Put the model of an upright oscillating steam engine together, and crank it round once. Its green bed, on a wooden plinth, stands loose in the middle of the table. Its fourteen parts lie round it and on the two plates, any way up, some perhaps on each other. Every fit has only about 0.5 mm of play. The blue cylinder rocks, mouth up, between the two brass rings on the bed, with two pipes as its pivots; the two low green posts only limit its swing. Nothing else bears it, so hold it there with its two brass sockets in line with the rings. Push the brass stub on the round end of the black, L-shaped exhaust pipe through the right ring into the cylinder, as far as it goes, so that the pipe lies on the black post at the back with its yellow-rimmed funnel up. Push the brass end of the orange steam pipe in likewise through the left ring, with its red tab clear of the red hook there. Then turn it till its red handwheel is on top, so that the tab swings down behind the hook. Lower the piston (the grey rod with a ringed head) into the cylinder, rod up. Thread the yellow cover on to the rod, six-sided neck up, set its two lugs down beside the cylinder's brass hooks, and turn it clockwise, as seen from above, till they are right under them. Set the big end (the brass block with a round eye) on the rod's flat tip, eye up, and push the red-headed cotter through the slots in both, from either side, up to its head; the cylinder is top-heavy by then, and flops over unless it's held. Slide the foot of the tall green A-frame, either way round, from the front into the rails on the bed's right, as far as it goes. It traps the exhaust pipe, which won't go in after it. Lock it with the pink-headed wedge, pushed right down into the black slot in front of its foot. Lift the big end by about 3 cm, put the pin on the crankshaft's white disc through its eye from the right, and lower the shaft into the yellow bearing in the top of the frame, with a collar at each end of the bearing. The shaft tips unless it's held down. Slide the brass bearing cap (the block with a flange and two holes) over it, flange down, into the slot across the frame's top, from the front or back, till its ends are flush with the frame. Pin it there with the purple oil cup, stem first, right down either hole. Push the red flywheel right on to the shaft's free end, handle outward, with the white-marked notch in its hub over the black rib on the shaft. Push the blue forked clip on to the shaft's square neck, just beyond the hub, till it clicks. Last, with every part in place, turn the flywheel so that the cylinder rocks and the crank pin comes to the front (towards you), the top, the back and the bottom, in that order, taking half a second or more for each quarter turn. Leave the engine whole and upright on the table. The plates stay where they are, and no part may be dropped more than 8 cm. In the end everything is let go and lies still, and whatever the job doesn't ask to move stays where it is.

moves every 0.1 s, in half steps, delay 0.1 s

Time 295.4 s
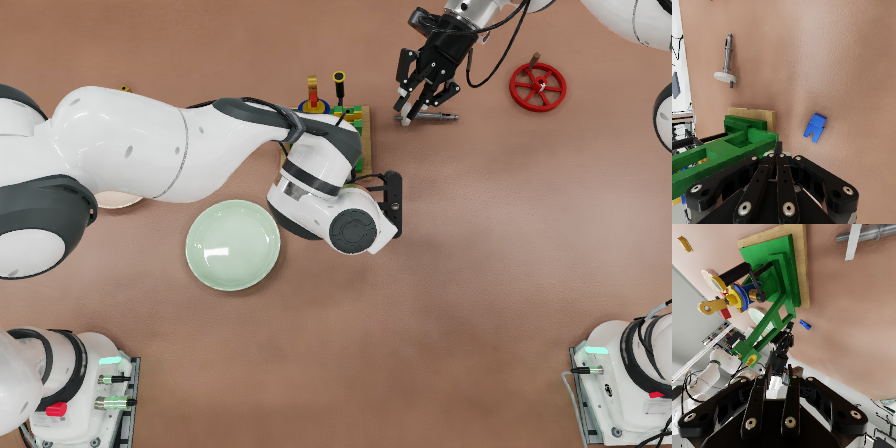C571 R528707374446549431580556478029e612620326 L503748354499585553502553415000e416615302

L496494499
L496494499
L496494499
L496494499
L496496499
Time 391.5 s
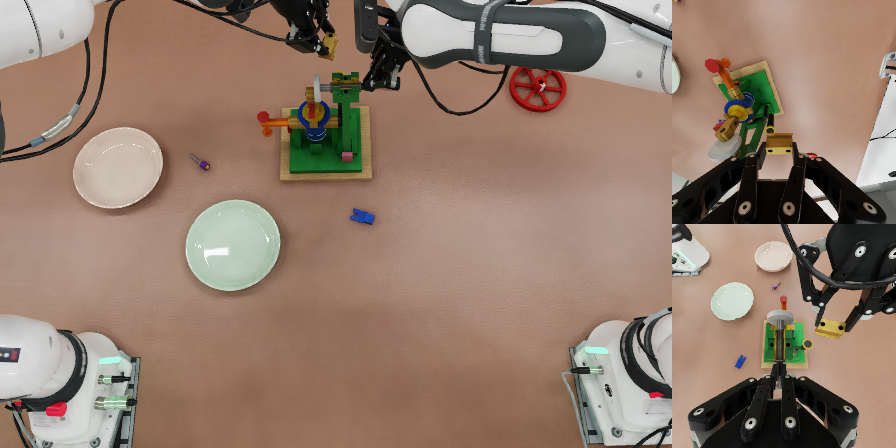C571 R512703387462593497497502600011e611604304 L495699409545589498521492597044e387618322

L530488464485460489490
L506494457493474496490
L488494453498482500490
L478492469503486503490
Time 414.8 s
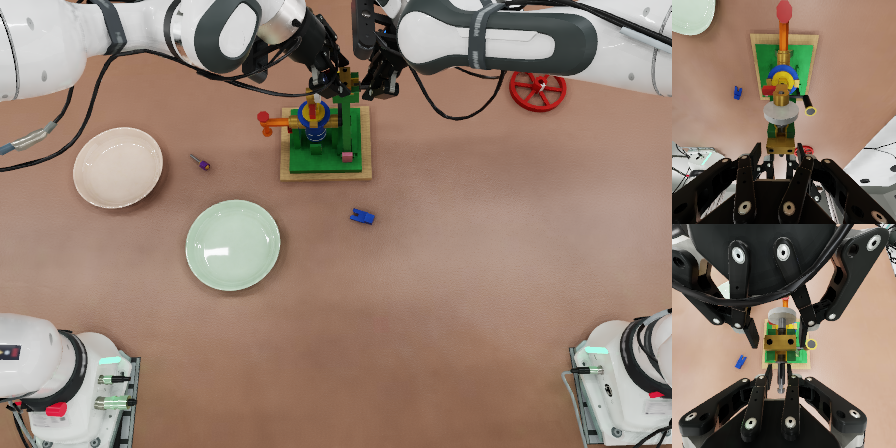C571 R511706386463593496496503600027e610604305 L502697387551586502496500600060e386605307

R505480505
R505484503
R504492499
R503498495
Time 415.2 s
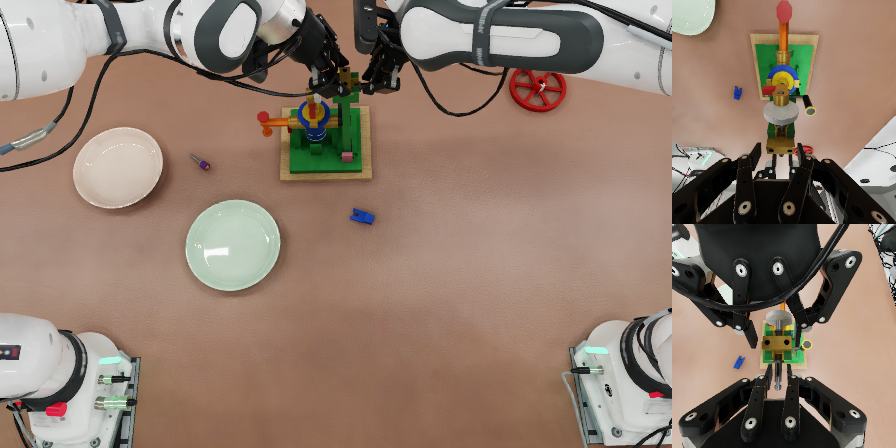C571 R511703388462593498497501600027e611604304 L502697387551586502496500600060e386605307

R502502493
R502504493
R503504495
R503504497
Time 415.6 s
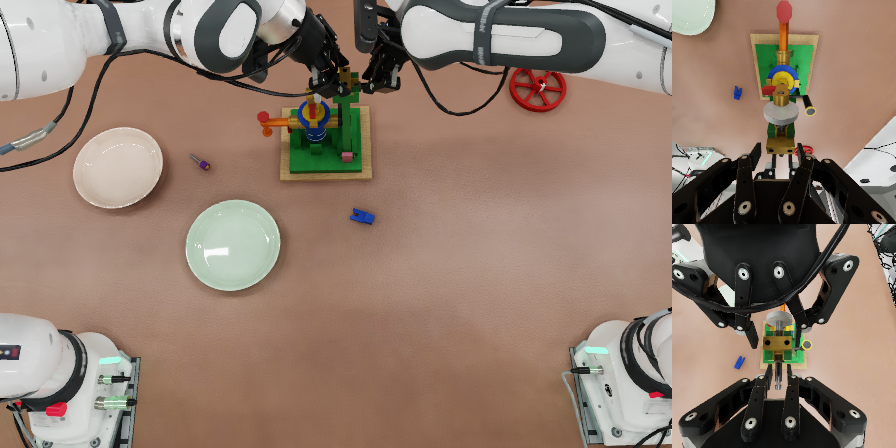C571 R511703387462592498497501600027e611603304 L502697387551586502496500600060e386605307

R508490498 L492486500
R513478501 L484472500
R523448502 L463442499
R532420502 L444418498502502501500
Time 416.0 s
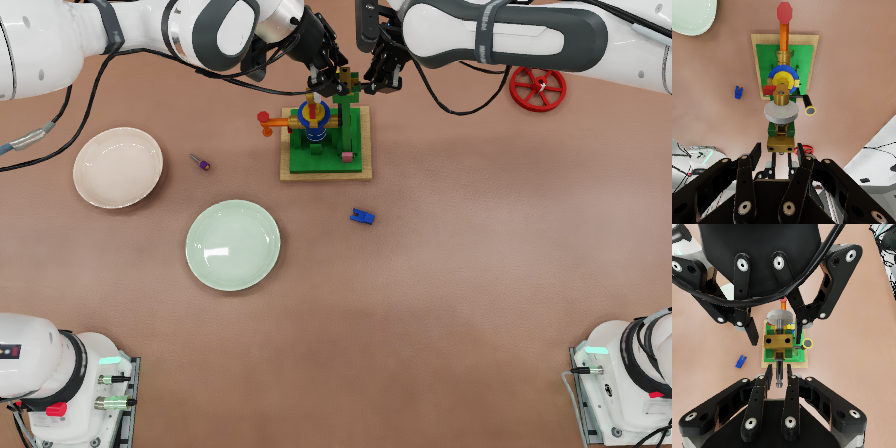C571 R513702387463593497497502600027e612603303 L501695387551586502496500600060e385605306

R546404495484514502500 L394436490505514513500
R557396488466530503500 L352466480510526522500
R557414481450544505500 L326516472512534530500
R554434484442552506500 L317554468515538533500
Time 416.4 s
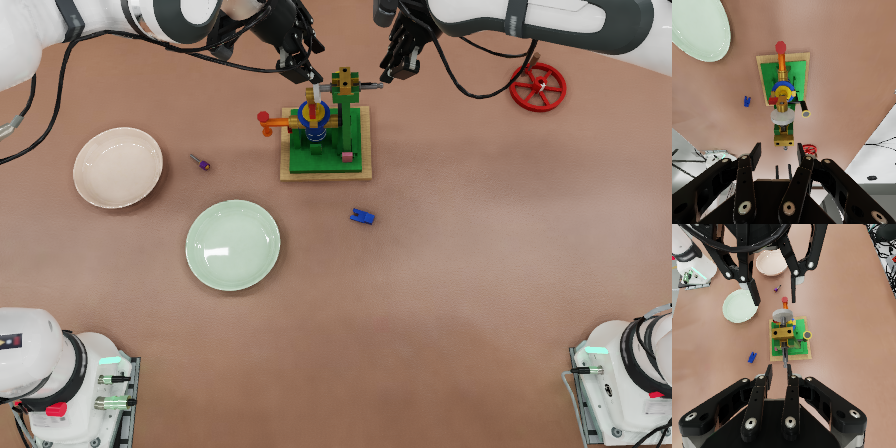C571 R520690385462592490507513599027e616600299 L488686386547588498506499600060e382600298

R546458484438554507500 L322586467515540535500
R539474484436556506500 L330602465513542536500
R533482483436556506500 L337612467513542536500
R531482482436558506500 L336618473516542537500
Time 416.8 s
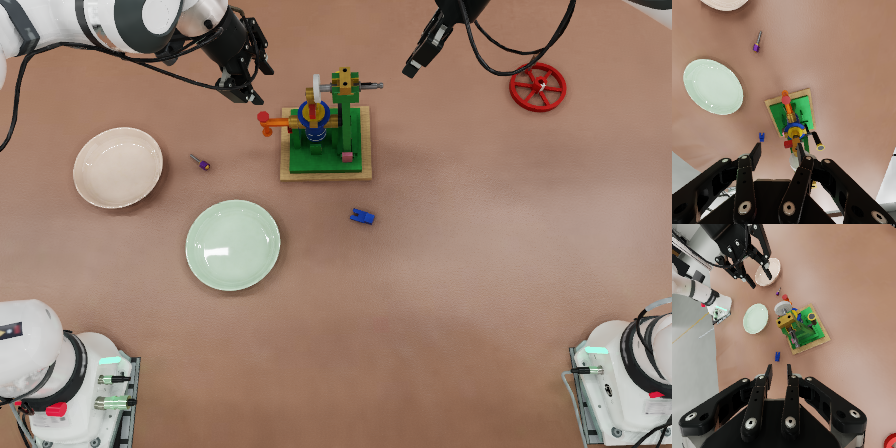C571 R529682380455585473533544584027e620599299 L463698381533594494529496596060e380596289

R529486482436558506500 L342626478518542539500
R532494481436558506500 L348630485520542538500
R532498481441552505500 L360638486520540536500
R531498482447548503500 L371642487519540532500
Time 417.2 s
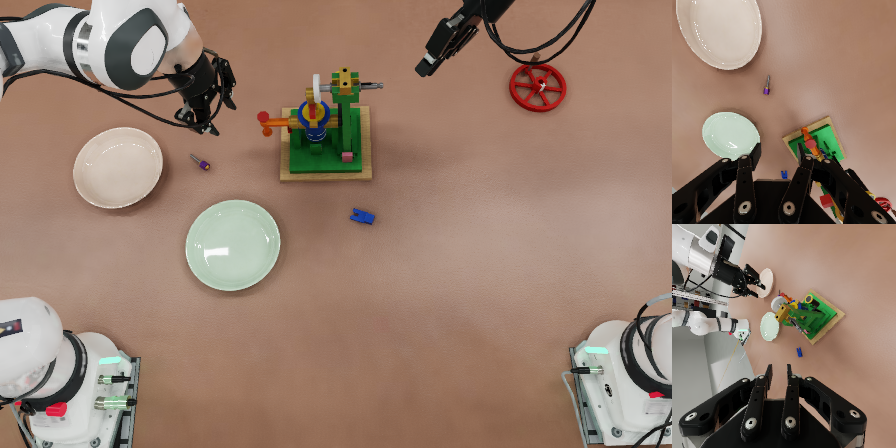C571 R534680377443572461552569551027e623599300 L440717376516599493549499587060e379595288

R523496484460538504500 L399640493517534525500
R517492485470530503500 L425640496513530517500
R510490489482520502500 L464620503507520511500
R504490493490512502500 L494604508505512503500
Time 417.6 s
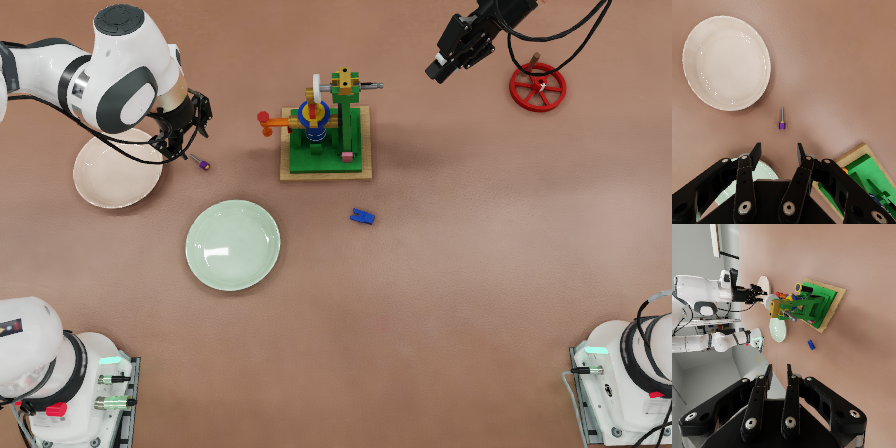C571 R538680375435563457558577525027e625598300 L422736373501600498562501578060e377597292

R501492496496508501500 L515568511504506501500
R500492498 L522542513
R500494500 L520520514
R500496500 L519508518506502500500
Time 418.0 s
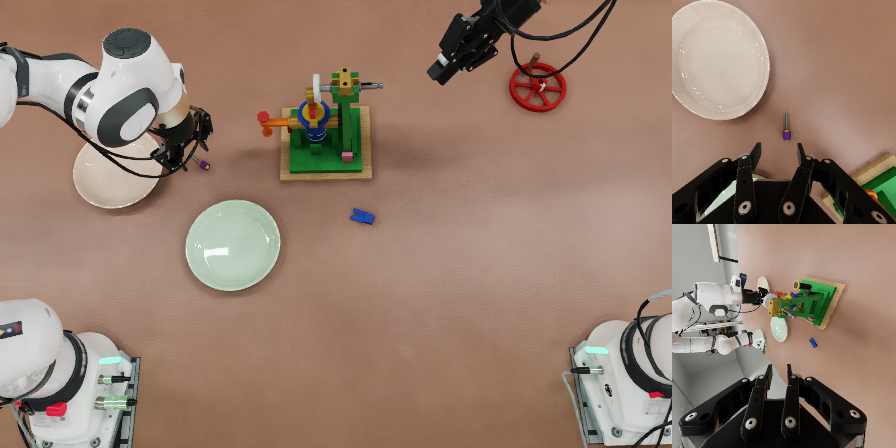C571 R538680375434562457559578521027e625598299 L420746372500600497564502576060e374600300

L517506518507502502500
L515508517507500502500
L514510513
L510510508
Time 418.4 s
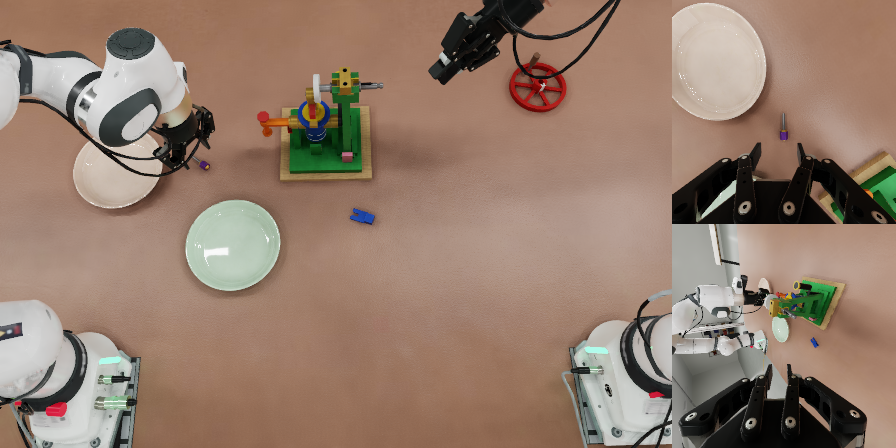C571 R539679374433561458559578519027e625597298 L422745373499600499565501576060e375600300

R497502503 L505510505
R497502503 L501508504
R499502504 L499504502
R499502504
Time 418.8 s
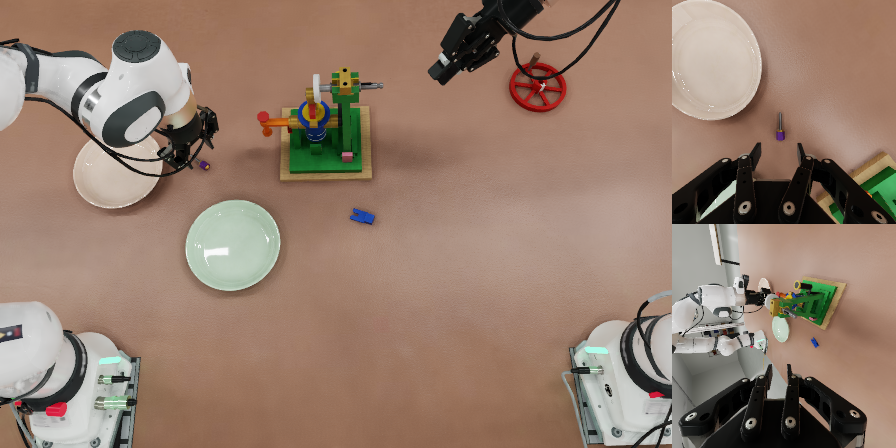C571 R538679374433561458559578519027e625597298 L423747374499600500565501576060e375601302

R501502504
L500496500
L500496500
L500496498
L500496498
L500496498
L500496498
L500496498
L495514497500502498482
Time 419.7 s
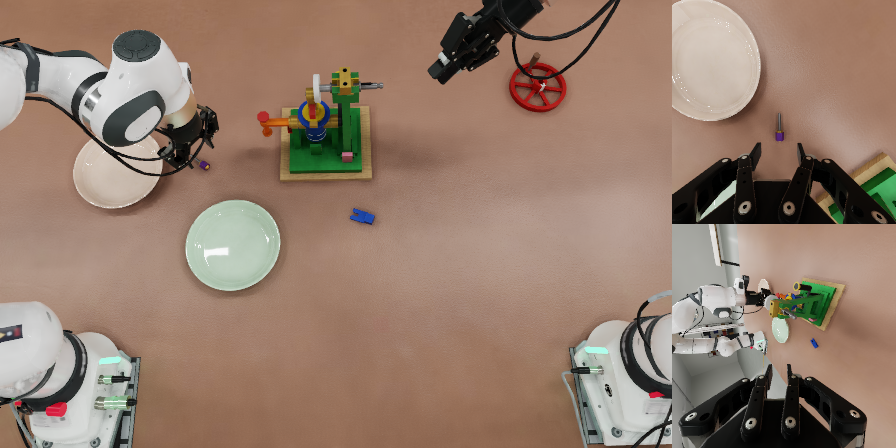C571 R538679375433561458559578520027e625597298 L423747374500600500565500576060e374601303

L493530498499502496482
L495544497499502494482
L495558497
L497562497
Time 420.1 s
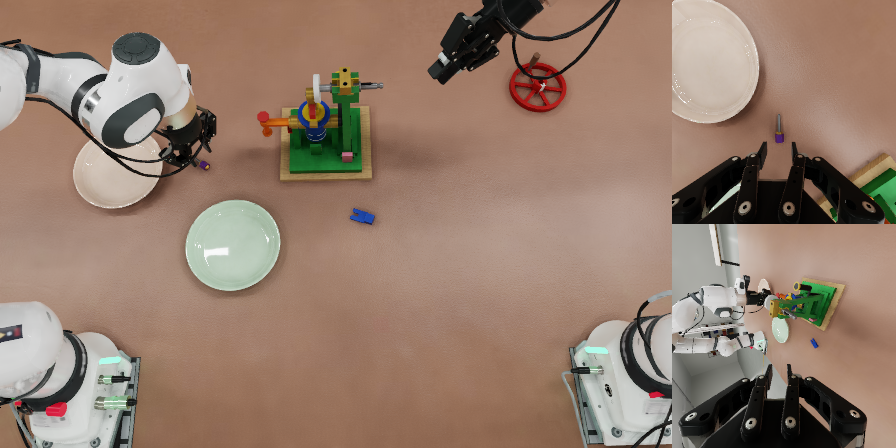C571 R538679375433561458559578520027e625597298 L422749374500600500565500576042e374602304

L501560496
L503550497
L506538499
L505524503
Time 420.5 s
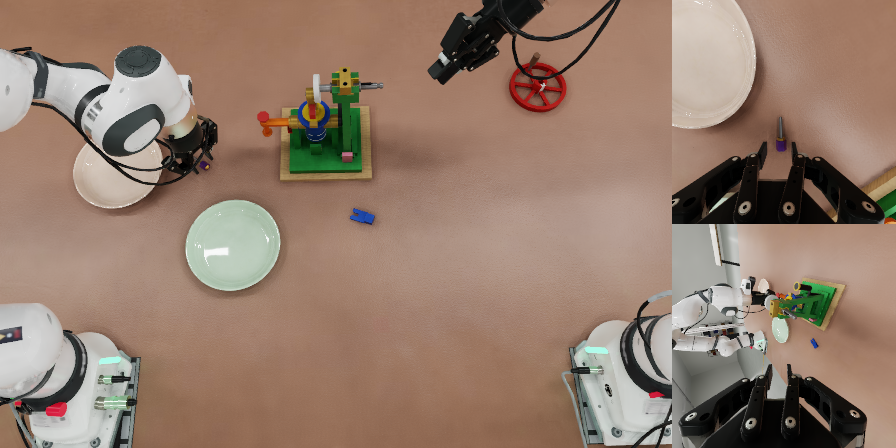C571 R538679375433561458559578520027e625597298 L422756373502600499565499576042e373605309

L503516505
L501510506
L500510506
L499510504
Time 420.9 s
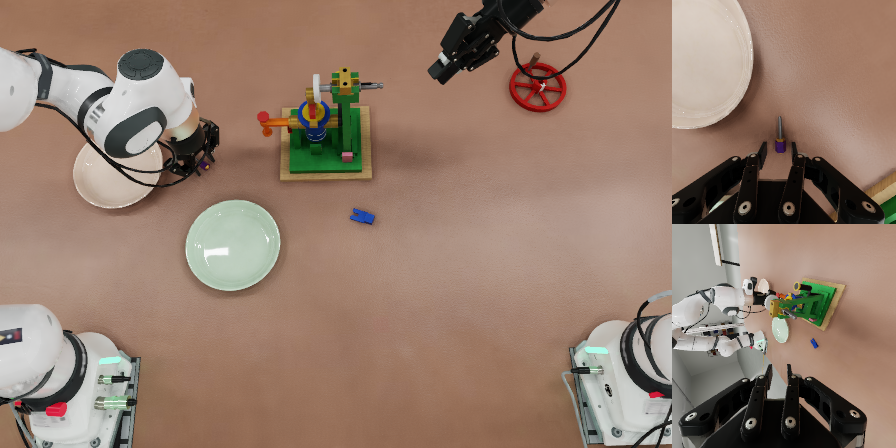C571 R538679375433561458559578520027e625597298 L422757373502600499565499576042e373606310

L499510504
L501510504
L502508501
L502504501
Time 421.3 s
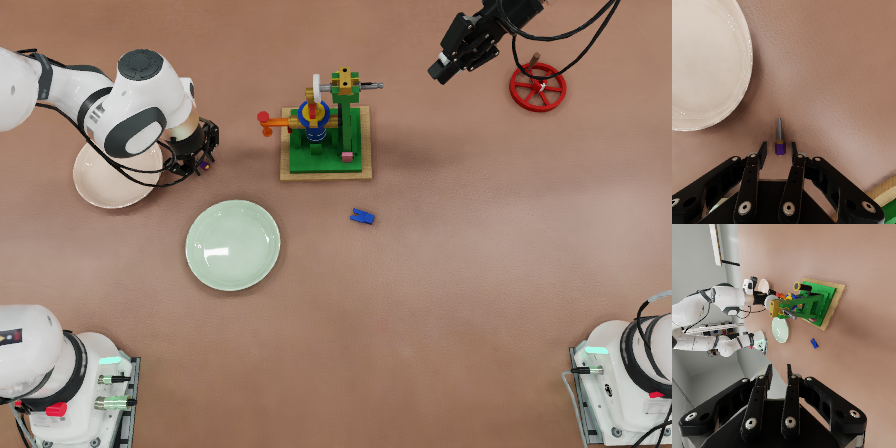C571 R538679375433561458559578520027e625597298 L422758374502600499565499576042e373607311

hold
hold
hold
hold
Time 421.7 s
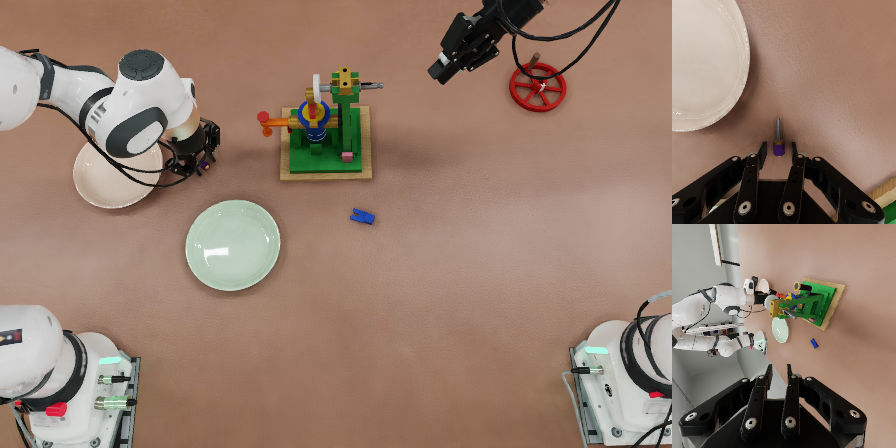C571 R538679375433561458559578520027e625597298 L422759374502600499565499576042e373607312

hold
L500498498500500502460
L500498498500500502460
L500498498500500502460
L498498499500500500475
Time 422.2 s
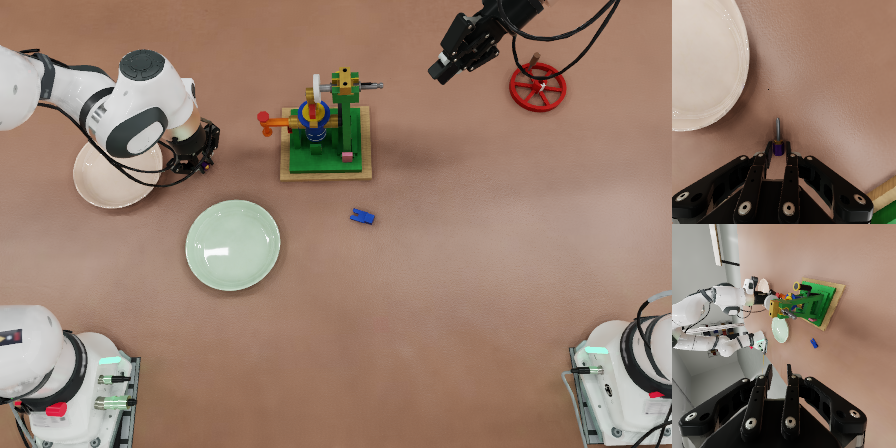C571 R538679375433561458559578520027e625597298 L422759374502600499565499576021e373607312

L496498499500500500482
L496498499500500500482
L496498499500500500482
L496498499
L496498499
L496498499
L496498499
L496498499
L496498499
L496498499
hold
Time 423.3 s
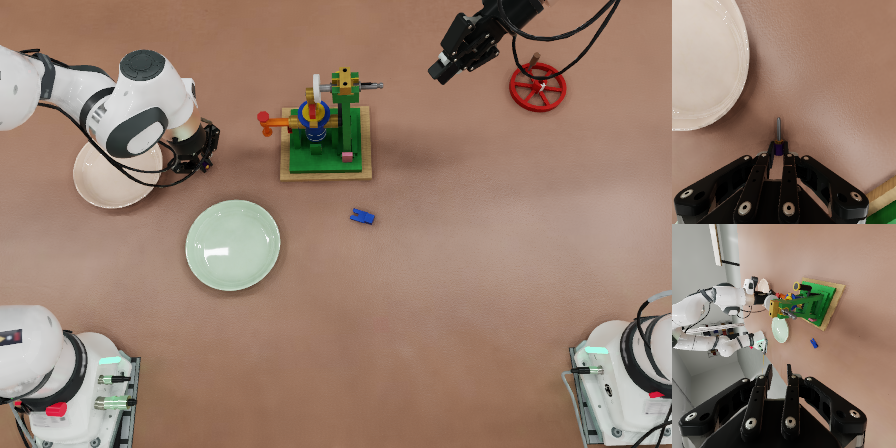C571 R538679375433561458559578520027e625597298 L422759374502600499565499576018e373607312

hold
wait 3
L501486498
L501474498
L501454498
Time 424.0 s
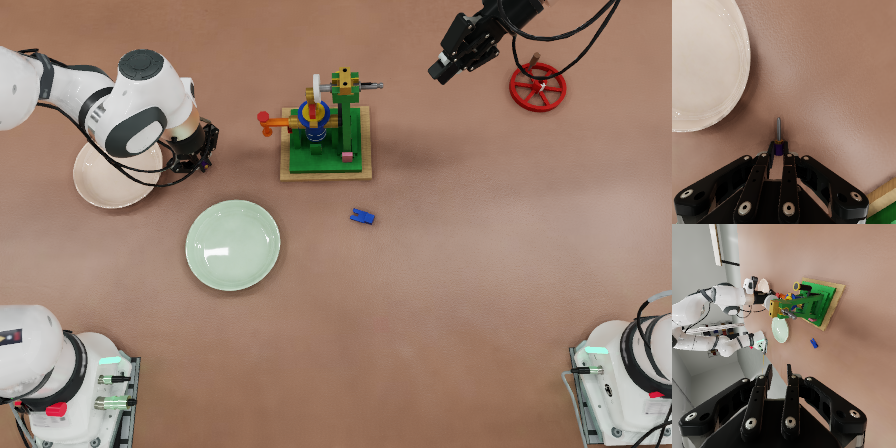C571 R538679375433561458559578520027e625597298 L422759374502600499565499576018e373607311

L503436495
L502432491
L501436489
L501456487
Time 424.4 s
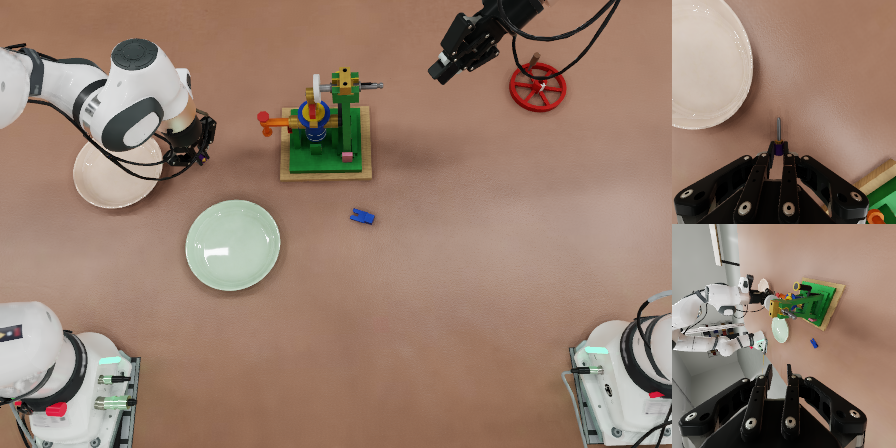C571 R538679375433561458559578520027e625597298 L422752376502600500565498576018e373604307

L503474487
L505488486
L507494488
L506496492
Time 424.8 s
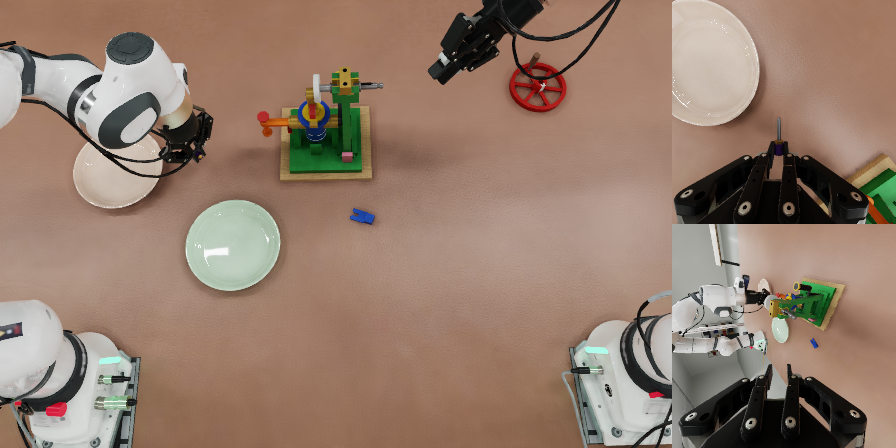C571 R538679375433561458559578520027e625597298 L422748375502600500566499576018e373601303

L503496497
L502496500
L500496502
L500496502
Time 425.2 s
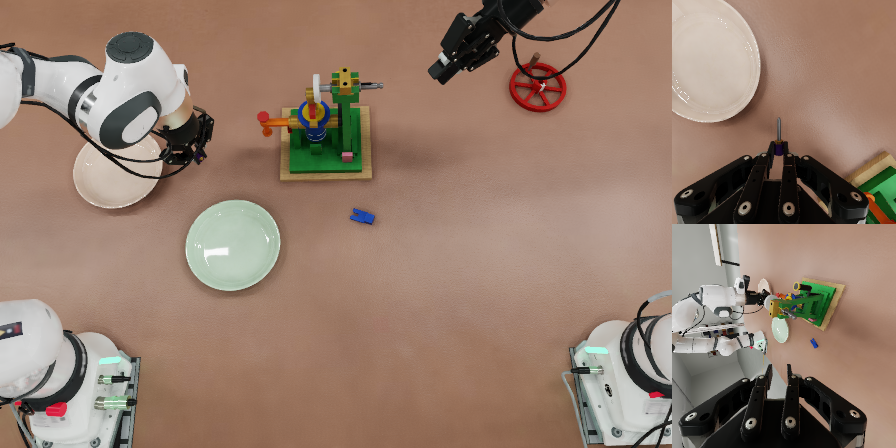C571 R538679375433561458559578520027e625597298 L422748374502600499565499576018e373601303

L500496502
hold
hold
hold
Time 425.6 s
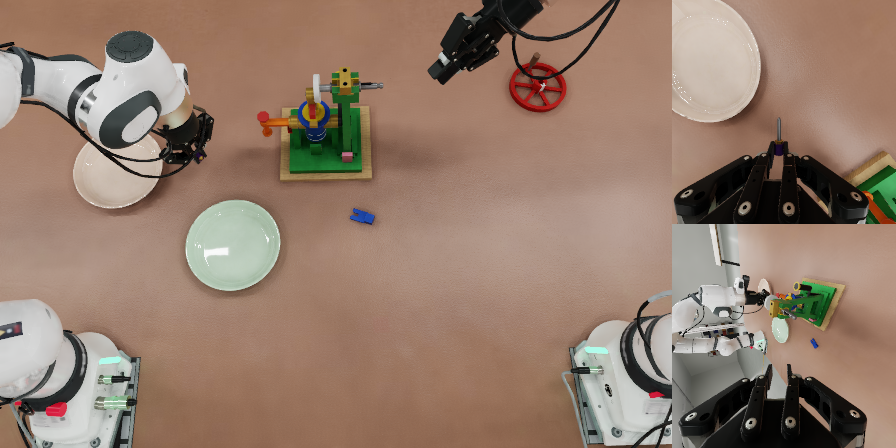C571 R538679375433561458559578520027e625597298 L422747374502600499565499576018e373601302

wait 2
L507490502501510504490
L513478503501522506490
L526456506503542512490
L535438510504558516490
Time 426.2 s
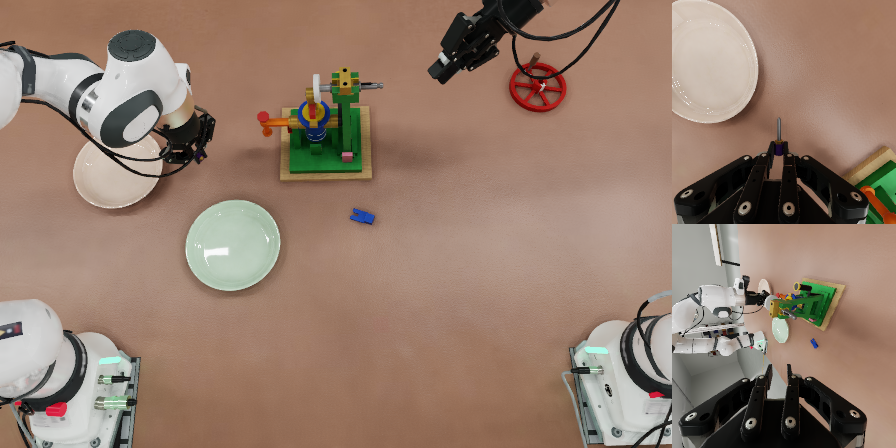C571 R538679375433561458559578520027e625597298 L423746373501600499570500571018e374601301

L547422515505572521490
L552414518508582525490
L553414522509588529490
L551416524509592529490
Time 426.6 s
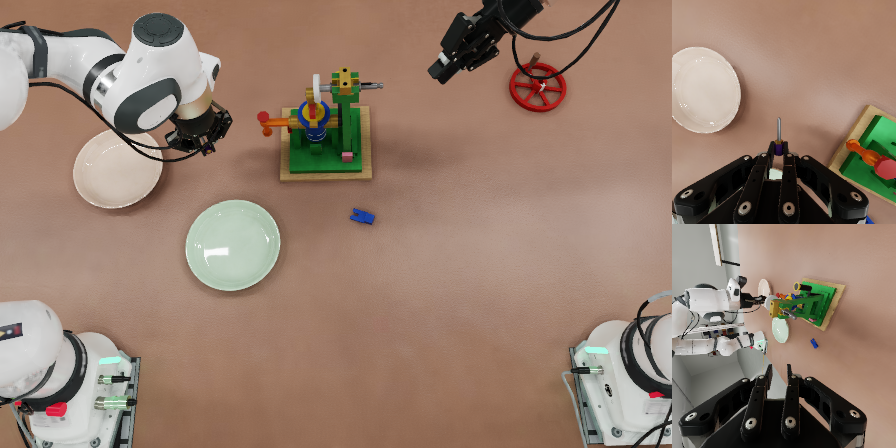C571 R538679375433561458559578520027e625597298 L431735373493600500591507541018e377598297

L551418528508592531490
L551420530508592533490
L552422534507590535490
L554422536507588535490
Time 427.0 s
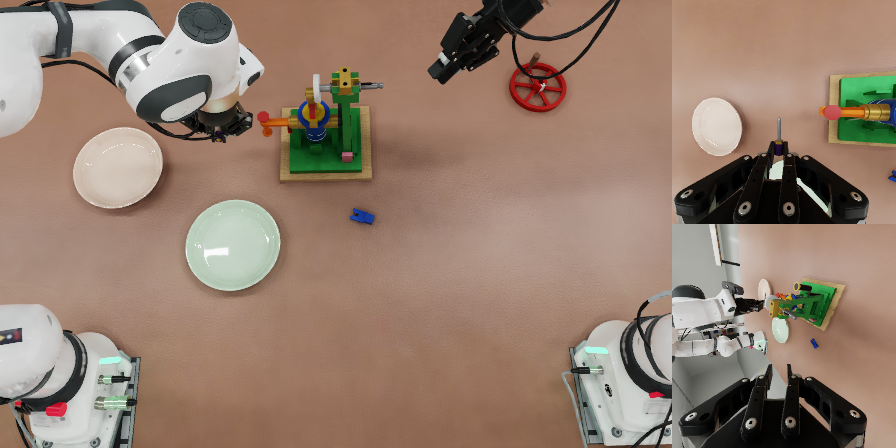C571 R538679375433561458559578520027e625597298 L440723373480598508598520495018e381597292

L557424537507588535490
L559424539507588535490
L562428540507586537490
L562428540508586539490
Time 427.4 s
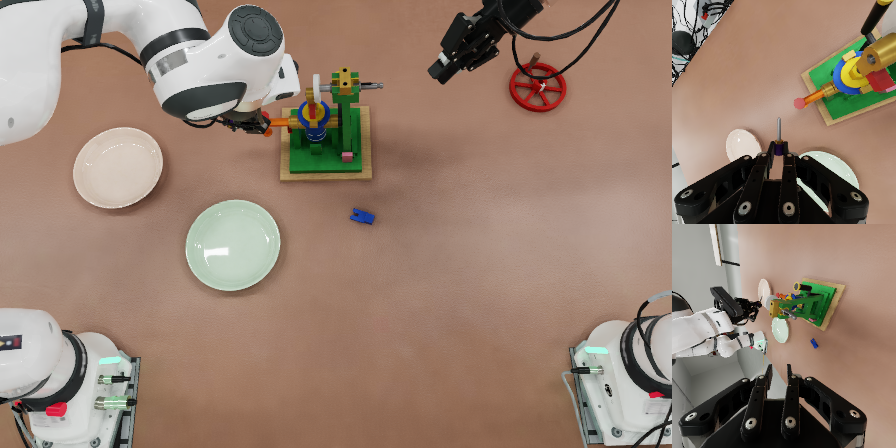C571 R538679375433561458559578520027e625597298 L448711373470593521580537453018e385597290

L566430541507584544490
L570434542507584544490
L575438543507582546490
L580444546507580546490
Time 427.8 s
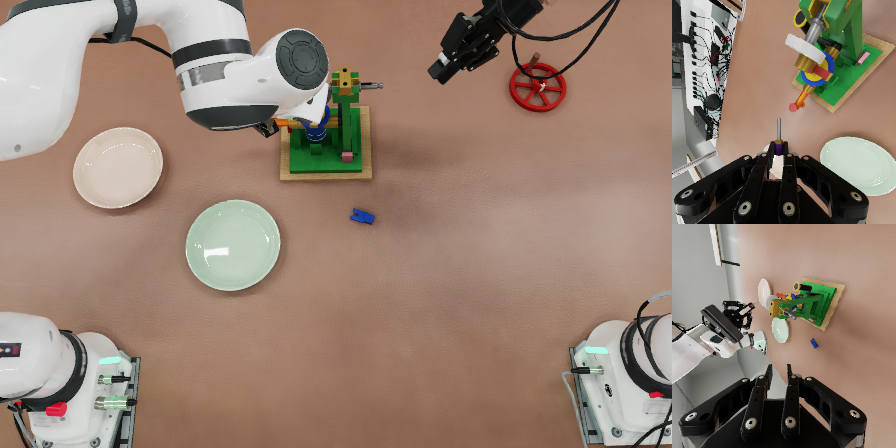C571 R538679375433561458559578520027e625597298 L456698374462584538541553426017e388597288

L582448545506578548490
L584452547506578550490
L588454546509576551490
L590456545511574553490
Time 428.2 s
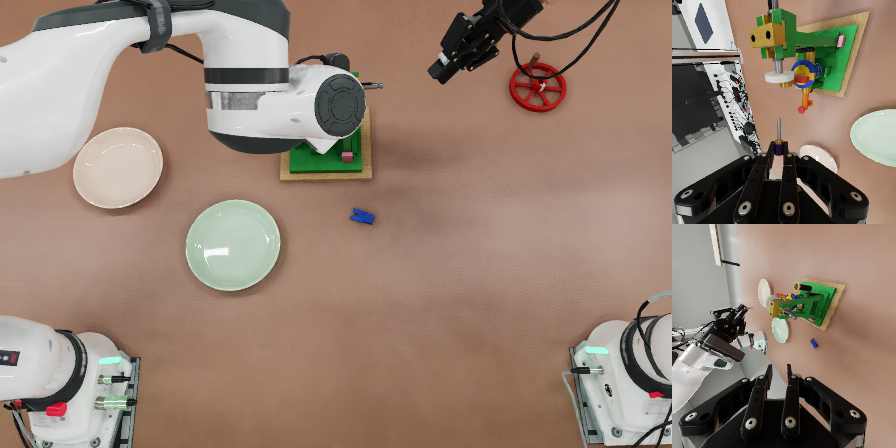C571 R538679375433561458559578520027e625597298 L465687376460572557493560420017e391597288

L591458543514572554490
L593460542515570558490
L595462540517566560490
L597466539520566561490
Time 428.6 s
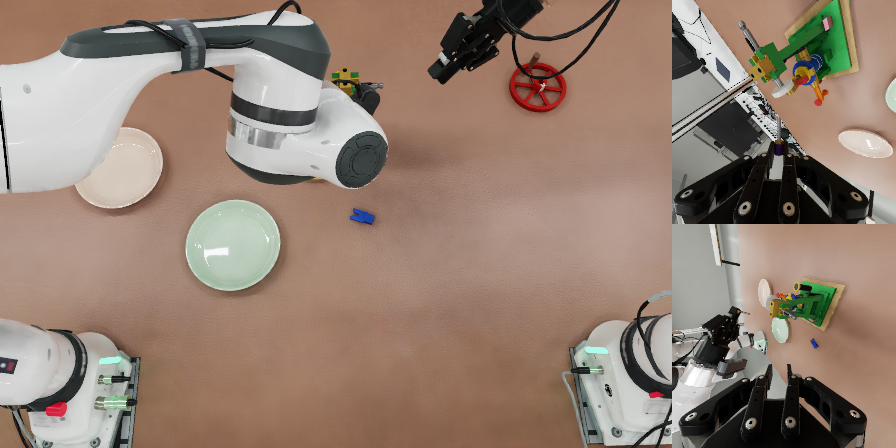C571 R538679375433561458559578520027e625597298 L475678378465556576446554435017e393598288

L599474539524562562490
L599480539526562563490
L596494538531558564490
L595504534533556566490
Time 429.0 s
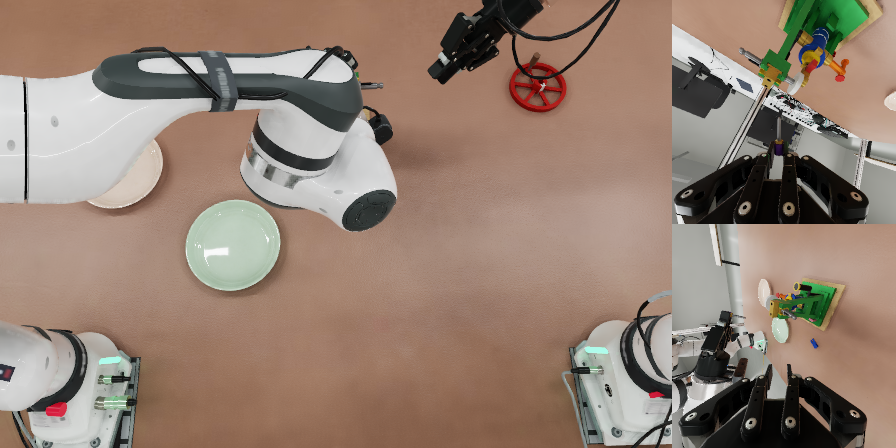C571 R538679375433561458559578520027e625597298 L487670381476535591414535464017e396599290

L590522529534548562490
L587538525533544556490
L571558521524532539490
L556574519517524527490
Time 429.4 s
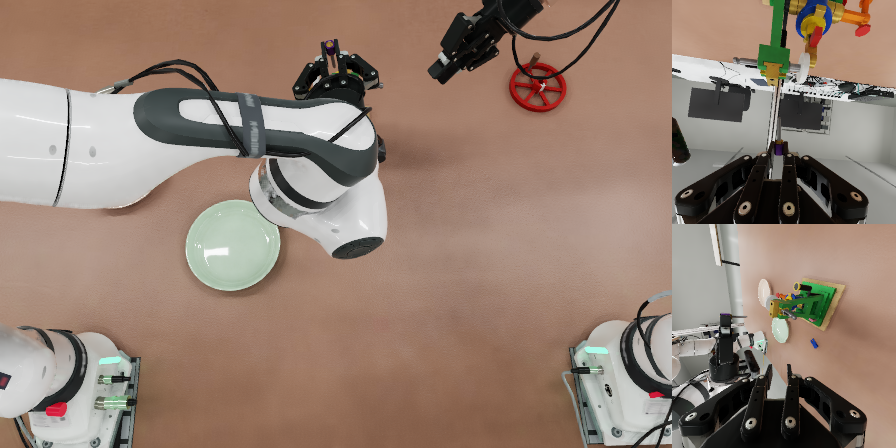C571 R538679375433561458559578520027e625597298 L496668383490514599401509489017e400602293

L544580518509516512490
L537580515505512505490
L534562514504510501490
L534546512503510497490
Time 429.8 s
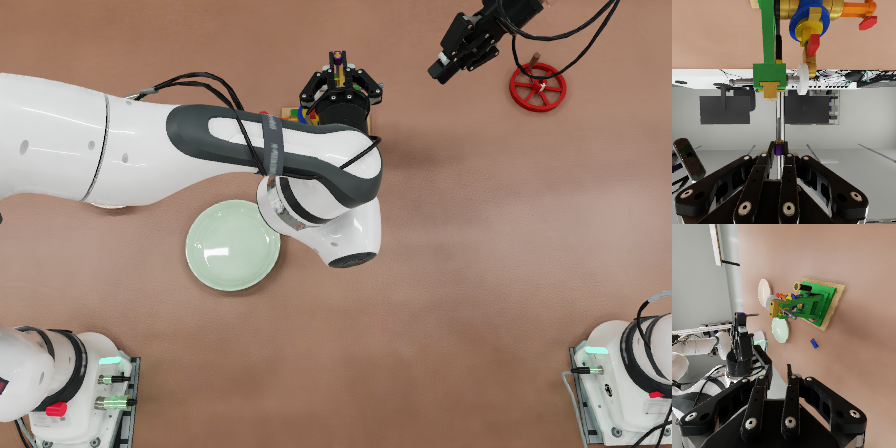C571 R538679375433561458559578520027e625597298 L498676384494509599400499494017e403605297

L534532510503508495490
L534526510503508495490
L534524510503508495490
L534526510503508495490
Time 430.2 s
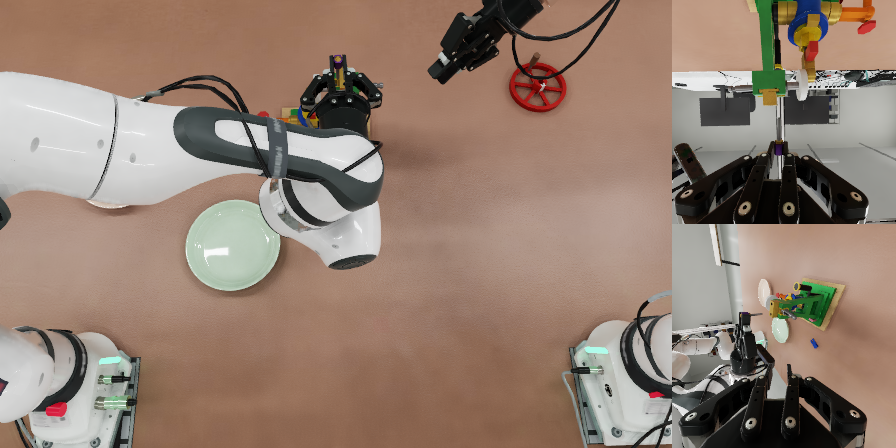C571 R538679375433561458559578520027e625597298 L499678384494508599400498494017e404606298

L530526511502508493490
L523522511500506494490
L515514509
L507502504
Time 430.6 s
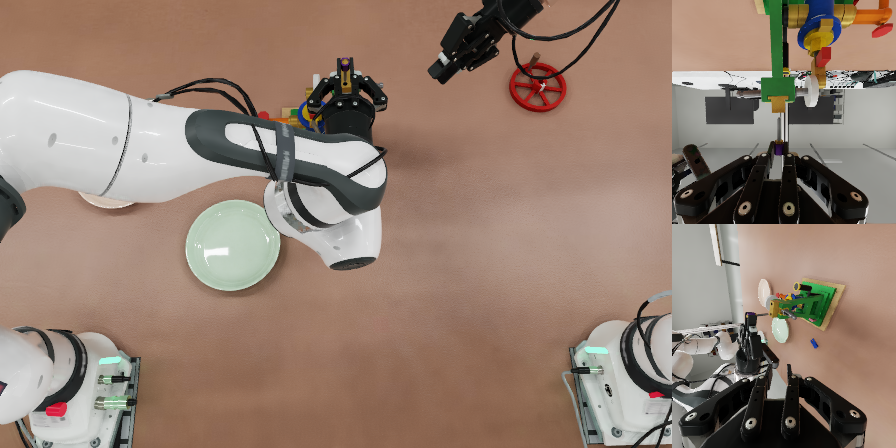C571 R538679375433561458559578520027e625597298 L502681385497507600400500497017e405608300

L504494501
L501490498
L499492496
L497494497
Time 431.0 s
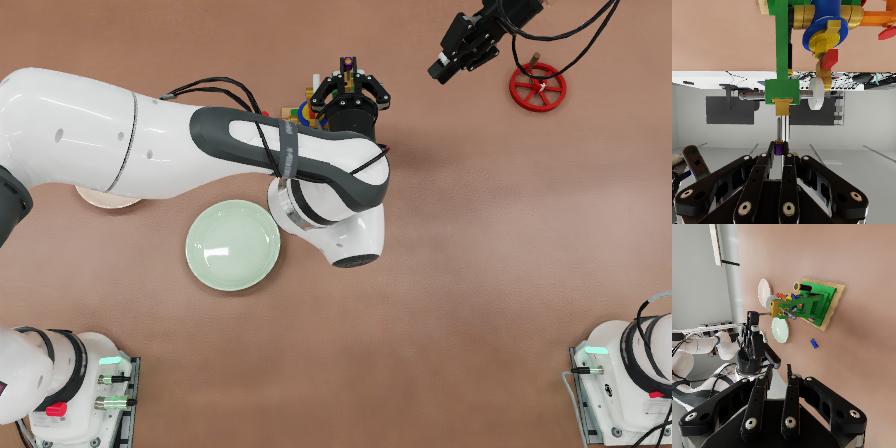C571 R538679375433561458559578520027e625597298 L503682385497508600400501497017e406609302

L497496497
L495496497
L495496497
L495496497
L495494497
L493496496
L491496496500502498490
L488500495497502497490
L484502496497504495490
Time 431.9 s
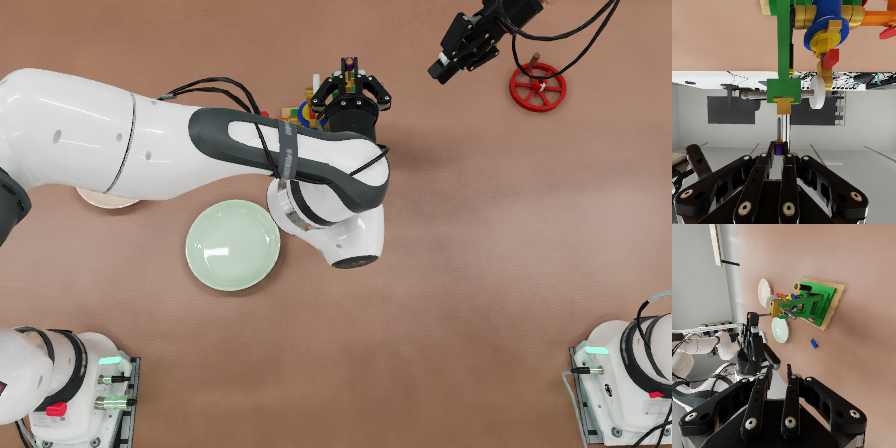C571 R538679375433561458559578520027e625597298 L503681385498508600400502498017e406609301

L485502498
L485500498
L487500497
L491500496
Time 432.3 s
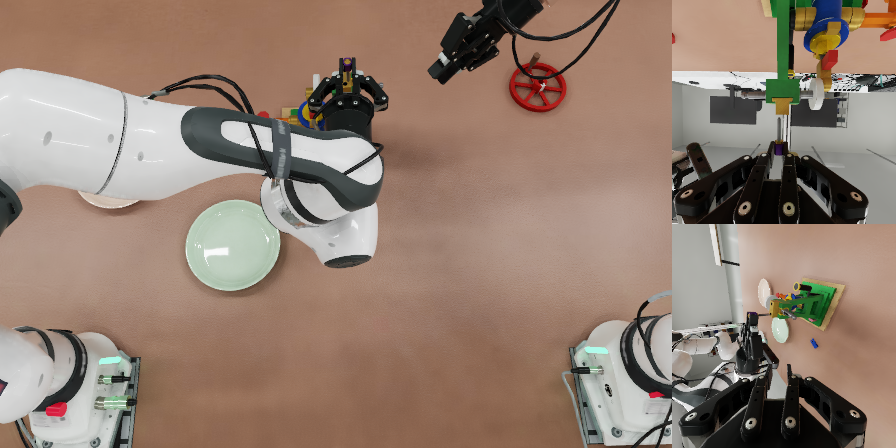C571 R538679375433561458559578520027e625597298 L503681385500509600400503500017e404608300

L493502498
L493502498
L496500499
hold
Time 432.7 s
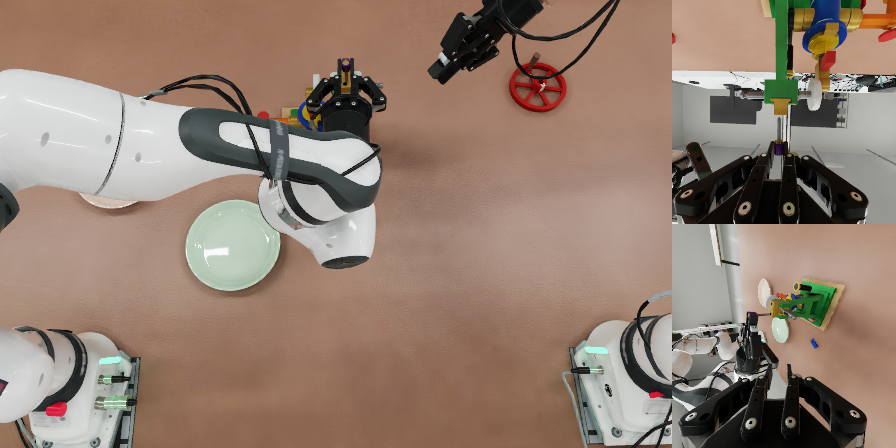C571 R538679375433561458559578520027e625597298 L502682385500509600400503500017e404607300

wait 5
L498504499
L498504500499498502490
L498506500
L498506500497498503490
L498506500
L498508500
L498508500
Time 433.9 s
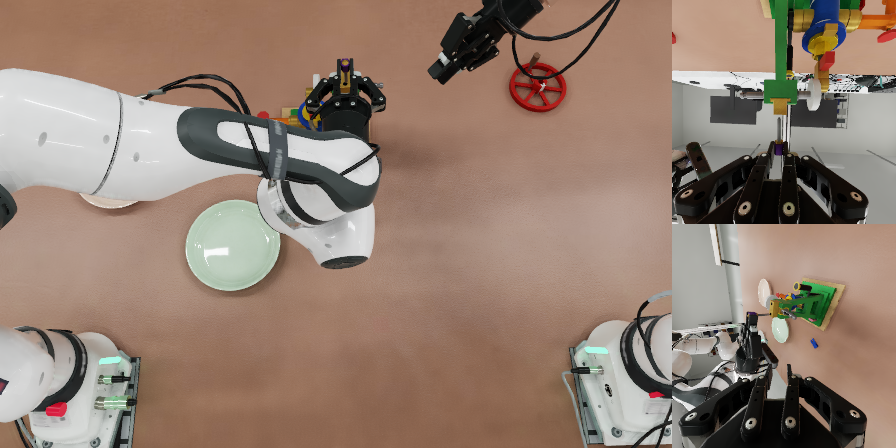C571 R538679375433561458559578520027e625597298 L502682385500509600400504500017e404607300

L500508500
L500508502
L502508501
L502512501
